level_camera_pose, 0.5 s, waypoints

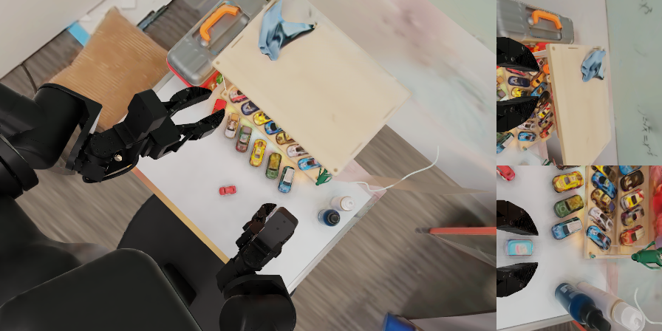R 64 1049 -24, 37 84 41, 74 0 -67, 40. L -77 829 190, 69 55 47, 57 -2 -82, 36. Camera 1097, -1 100 9, 100 1 0
R516762244537584541574500433040 L481707298569555547557498418036

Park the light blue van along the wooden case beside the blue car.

R516768244537584541575500433043 L481707298569555547557498418037
